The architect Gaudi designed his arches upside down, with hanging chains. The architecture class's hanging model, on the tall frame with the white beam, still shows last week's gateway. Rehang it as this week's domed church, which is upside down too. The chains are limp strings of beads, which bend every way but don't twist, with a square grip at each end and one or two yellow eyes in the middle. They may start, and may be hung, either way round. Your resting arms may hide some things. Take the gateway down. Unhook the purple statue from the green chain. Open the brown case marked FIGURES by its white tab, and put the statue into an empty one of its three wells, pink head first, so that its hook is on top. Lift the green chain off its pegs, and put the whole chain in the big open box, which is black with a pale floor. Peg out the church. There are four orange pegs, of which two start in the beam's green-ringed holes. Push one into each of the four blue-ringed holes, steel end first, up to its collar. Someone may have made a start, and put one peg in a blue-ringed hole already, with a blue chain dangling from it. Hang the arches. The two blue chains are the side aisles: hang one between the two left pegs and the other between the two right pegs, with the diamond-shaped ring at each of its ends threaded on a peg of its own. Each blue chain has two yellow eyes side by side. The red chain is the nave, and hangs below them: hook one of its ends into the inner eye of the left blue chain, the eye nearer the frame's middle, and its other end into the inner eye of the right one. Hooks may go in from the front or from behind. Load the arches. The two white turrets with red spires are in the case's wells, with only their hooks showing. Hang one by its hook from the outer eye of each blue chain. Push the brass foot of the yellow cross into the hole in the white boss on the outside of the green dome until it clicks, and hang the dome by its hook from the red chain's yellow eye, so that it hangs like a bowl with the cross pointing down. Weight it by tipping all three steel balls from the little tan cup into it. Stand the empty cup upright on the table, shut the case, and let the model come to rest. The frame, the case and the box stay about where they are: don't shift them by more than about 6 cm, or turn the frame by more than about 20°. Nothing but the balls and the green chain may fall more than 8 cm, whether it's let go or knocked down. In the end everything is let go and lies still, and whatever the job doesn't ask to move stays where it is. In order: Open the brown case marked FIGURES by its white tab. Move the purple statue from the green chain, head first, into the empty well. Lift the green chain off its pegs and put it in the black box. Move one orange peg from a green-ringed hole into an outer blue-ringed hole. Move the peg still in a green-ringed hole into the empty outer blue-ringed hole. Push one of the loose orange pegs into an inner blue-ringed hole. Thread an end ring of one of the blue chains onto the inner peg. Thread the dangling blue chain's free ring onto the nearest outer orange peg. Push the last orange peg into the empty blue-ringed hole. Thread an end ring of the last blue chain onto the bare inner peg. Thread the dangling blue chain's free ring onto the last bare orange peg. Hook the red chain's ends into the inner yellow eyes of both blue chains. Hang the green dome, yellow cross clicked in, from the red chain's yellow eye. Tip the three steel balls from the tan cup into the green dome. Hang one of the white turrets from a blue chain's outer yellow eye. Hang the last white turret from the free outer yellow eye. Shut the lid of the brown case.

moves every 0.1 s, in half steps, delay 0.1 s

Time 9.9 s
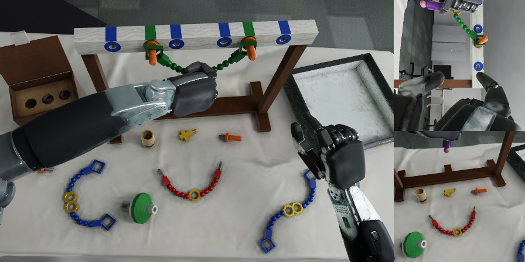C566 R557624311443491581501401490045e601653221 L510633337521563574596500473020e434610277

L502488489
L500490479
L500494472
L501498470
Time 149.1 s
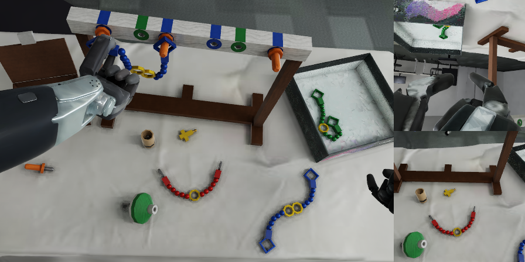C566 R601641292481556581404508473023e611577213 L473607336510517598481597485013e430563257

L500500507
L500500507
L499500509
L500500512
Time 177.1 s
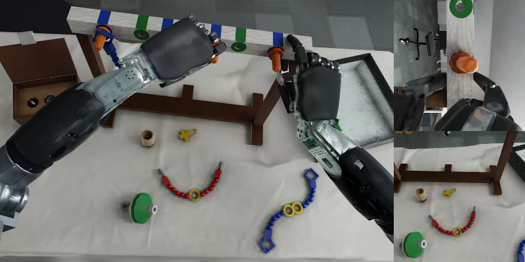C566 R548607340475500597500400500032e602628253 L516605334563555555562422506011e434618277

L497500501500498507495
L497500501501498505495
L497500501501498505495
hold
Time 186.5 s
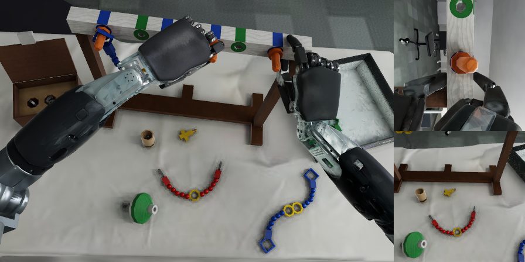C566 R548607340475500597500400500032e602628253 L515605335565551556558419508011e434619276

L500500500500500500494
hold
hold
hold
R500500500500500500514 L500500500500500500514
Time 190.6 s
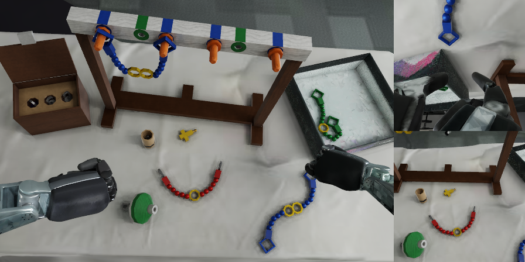C566 R584668304502586551400499506032e617605229 L467641290520579558595500468021e390607241

R528562460
R520566477
R509562496
R503554506
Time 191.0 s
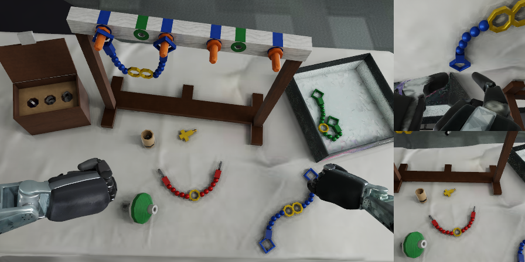C566 R588680298503586551400500506032e617607228 L467641290520579558595500468021e390607241

R499540509
R501530505
R501520503
R500514500
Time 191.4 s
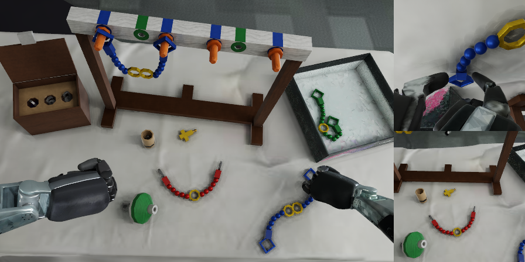C566 R588687299502586550400500506032e616613231 L467641290520579558595500468021e390607241

R500508500500500500488
R501504498500500500488
R503504499498502499490
R501504498498502499494
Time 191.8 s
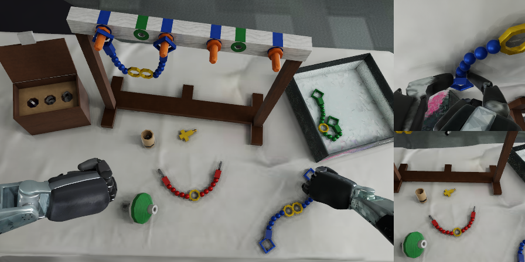C566 R588689299502586550400500506016e616614231 L467641290520579558595500468021e390607241

R501504498500500500490
R501504498500500500492
R501504498500500500492
R501504498500502500492
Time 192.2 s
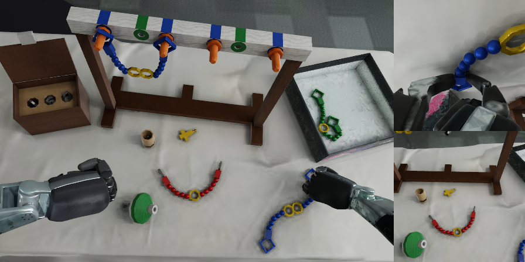C566 R588689299502586550400499505013e616614231 L467641290520579558595500468021e390607241

hold
R501504498
R501504498
R501504498
R501504498
R501504498
R501492494
R501482491
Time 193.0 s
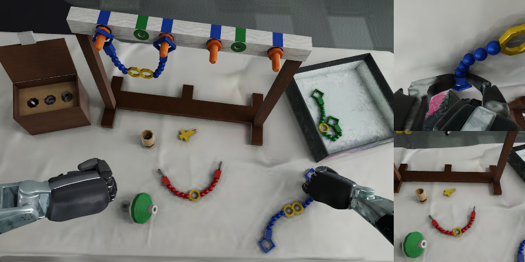C566 R588689299502586551400499506013e616613231 L467641290520579558595500468021e390607241

R501452482
R501428475
R501404475
R500388477
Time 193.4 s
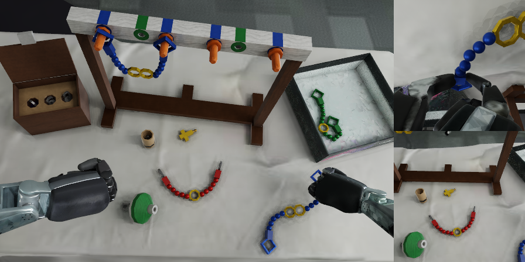C566 R588678295502587550400499506013e617604226 L467641290520579558595500468021e390607241

R502380489
R501378498
R492382507
R483388513
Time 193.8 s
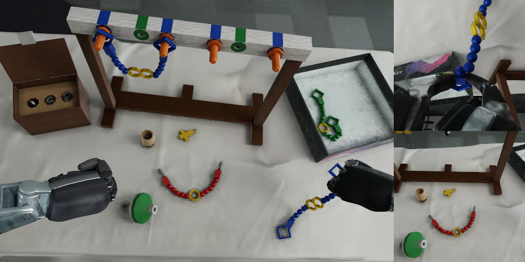C566 R587654293503587549400499506013e616590218 L467641290520579558595500468021e390607241

R463404520520496493492
R444418525538492490492
R420436530548490489492
R406448535555490485492
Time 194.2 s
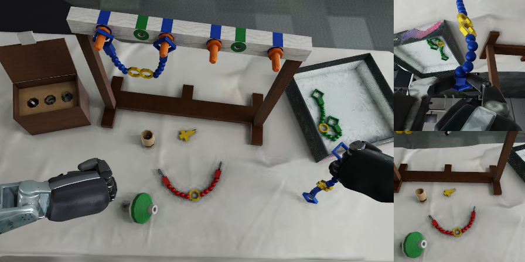C566 R577634298506573568400506503013e615588217 L467641290520579558595500468022e390607241

R392454535555486488492
R389456535555486488492
R389456535555488488492
R388456534554486490492
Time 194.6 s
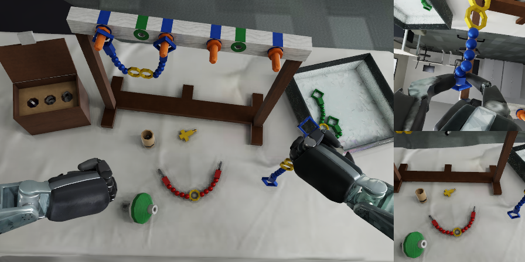C566 R558626305507542590401516500013e616597227 L467641290520579558595500468022e390607241

R388458534554486490492
R389458535555486488492
R391458536554488487492e438558598
R394460536553488489492e431544592
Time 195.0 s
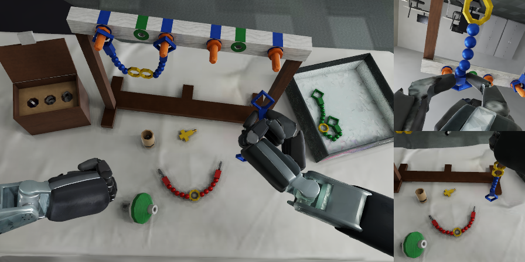C566 R535616313500501600404526500013e609611248 L467641290520579558595500468022e390607241

R408468532545488489492
R422470531541492489492
R456484537524496495492
R484498539506498501492
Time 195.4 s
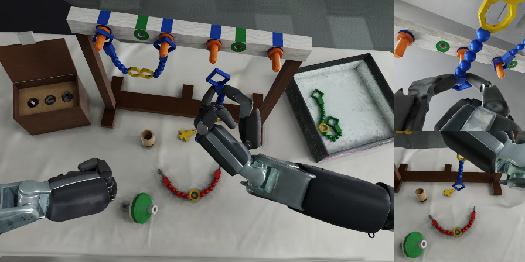C566 R518610321492469595406534503013e597617262 L467641290520579558595500468022e390607241

R498502531
R500502521
R501500510
hold
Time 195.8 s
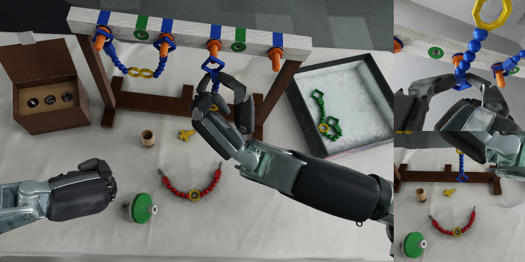C566 R517610326492468594406533503013e594617264 L467641290520579558595500468022e390607241

hold
hold
hold
hold
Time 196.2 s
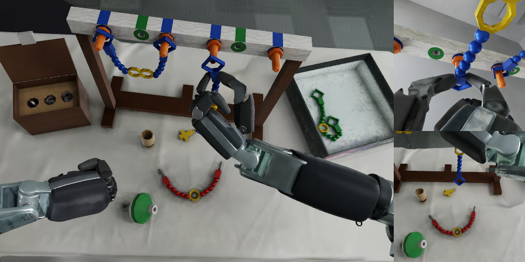C566 R517610327492468594406533503013e594617264 L467641290520579558595500468022e390607241

hold
hold
hold
hold
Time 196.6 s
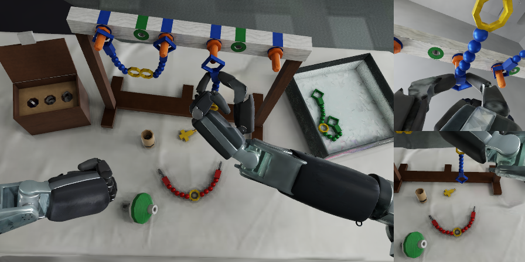C566 R517610327492468594406533503013e594617264 L467641290520579558595500468022e390607241

hold
hold
hold
hold
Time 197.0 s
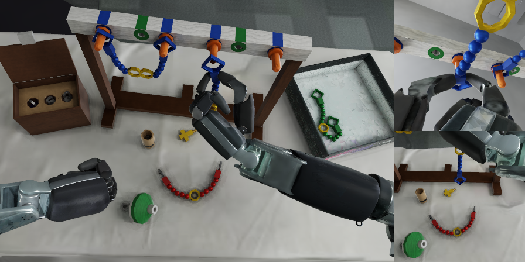C566 R517610327492468594406533503013e594617264 L467641290520579558595500468022e390607241

hold
hold
hold
hold
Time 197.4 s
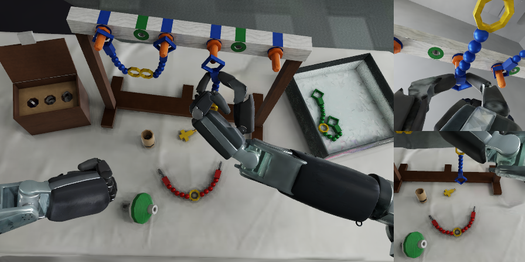C566 R517610327492468594406533503013e594617264 L467641290520579558595500468022e390607241

hold
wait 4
R500500504
R499502509
R500502512
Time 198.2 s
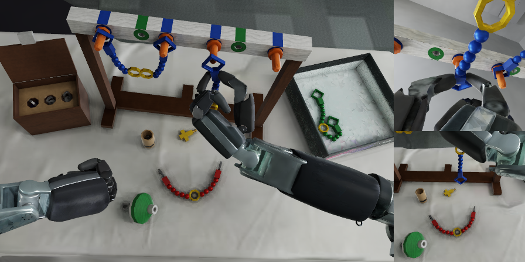C566 R517610327492468594406533504013e594617265 L467641290520579558595500468022e390607241

R499502506
R499502506
R499502509e498486503
R499502509e498486503
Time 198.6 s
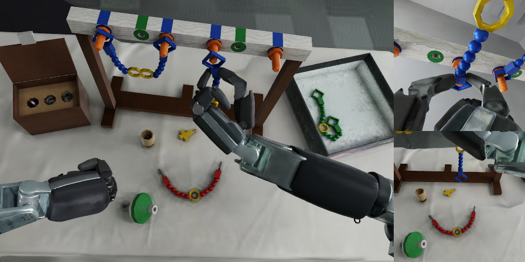C566 R517611329492468594406533503013e593617265 L467641290520579558595500468022e390607241

R501502510
R501506510
R499506509
R498504511
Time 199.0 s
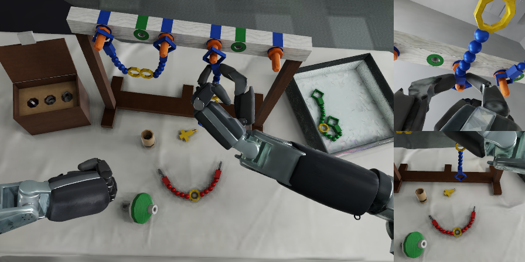C566 R517611331492468594406533504013e593615266 L467641290520579558595500468022e390607241

R499504509
R499504509
R499504509
R498504511
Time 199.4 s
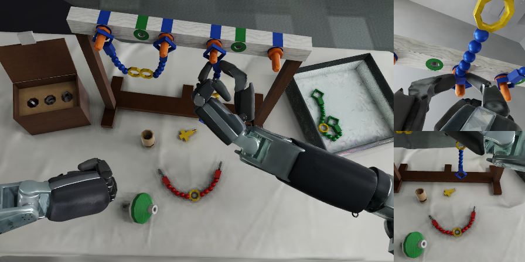C566 R517611333492468594406533504013e592615266 L467641290520579558595500468022e390607241

R499504509e495488504
R499508506e498488503
R500508507
R501508505
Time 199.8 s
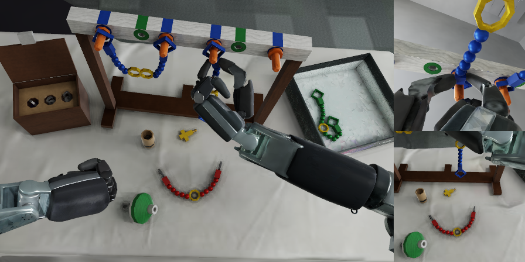C566 R518612335492467594406533504013e591614267 L467641290520579558595500468022e390607241

R499504502
R497504501
R497504501
hold
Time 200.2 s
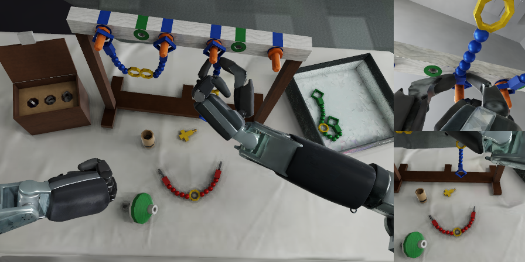C566 R517612335492468594406533504013e591614267 L467641290520579558595500468022e390607241

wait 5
R500500500498500499516
R500500500498500499516
R501500498500500500511
R501500498500500500505
hold
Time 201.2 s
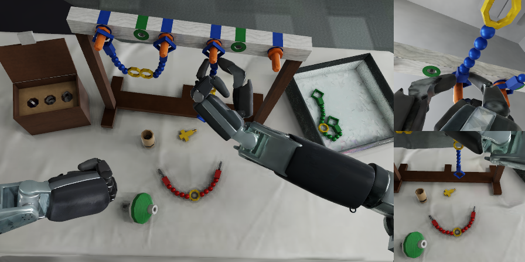C566 R517612335492468594406533503016e591614267 L467641290520579558595500468022e390607241

hold
R502500501500500500527
R502500501500500500527
R502500501500500500514
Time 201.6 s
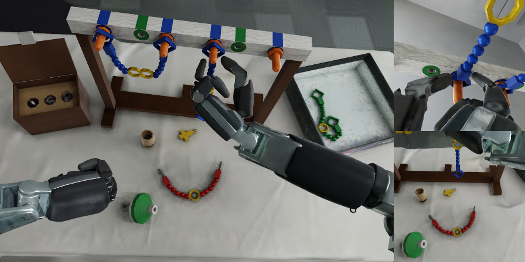C566 R517612335492468594406534503034e591614267 L467641290520579558595500468022e390607241

R502500501500500500505
hold
hold
hold
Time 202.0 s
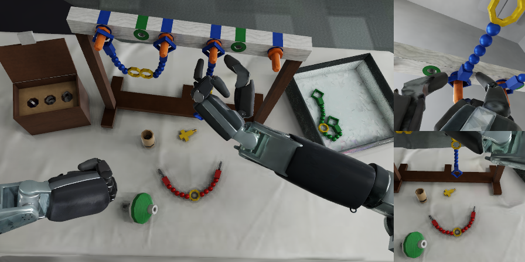C566 R517612335492468594406534503040e591614267 L467641290520579558595500468022e390607241

hold
hold
hold
hold
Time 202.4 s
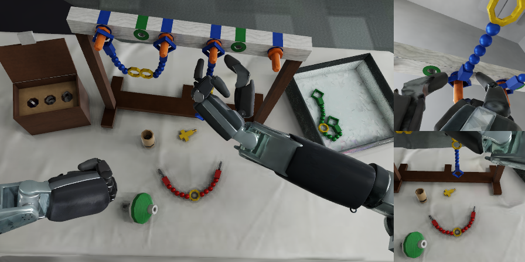C566 R517612335492468594406534503040e591614267 L467641290520579558595500468022e390607241

hold
hold
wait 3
R501502491
R499504481
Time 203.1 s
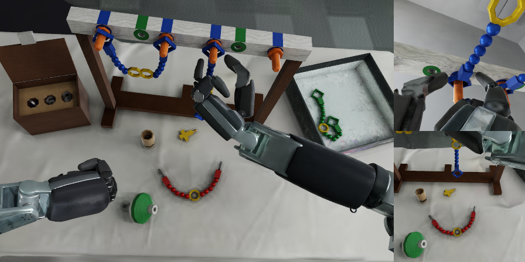C566 R517612335492468594406533503041e591614267 L467641290520579558595500468022e390607241

R499508474
R501508470
R501508466
R500506461
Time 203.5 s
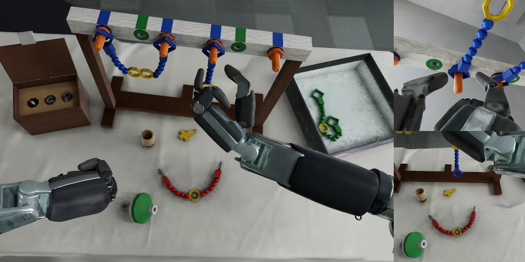C566 R517613329492468594406533503041e594614265 L467641290520579558595500468022e390607241

R497510454
R497516450
R497552468492504509500
R495582488483506518500
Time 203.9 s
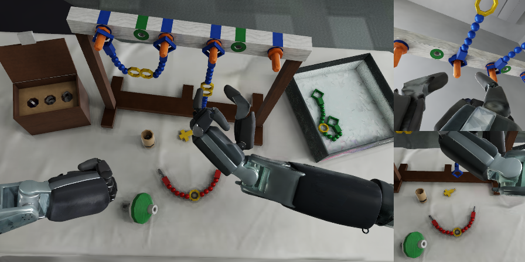C566 R517616321493469595405532504041e595616263 L467641290520579558595500468022e390607241

R491606499478506522495
R492614507477508524495
R492618507478508522495
R493612505479508520500
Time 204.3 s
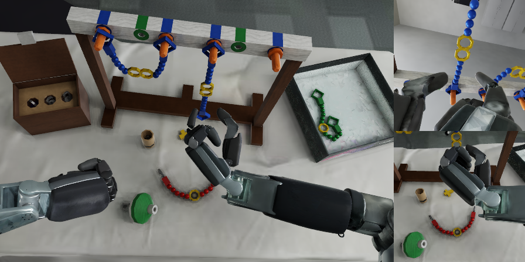C566 R516637321502482598401516505040e591628263 L467641290520579558595500468022e390607241

R494598503483506518500
R495584504484506516500e478560483
R495566504486504513495e481550482
R496550502490504510495
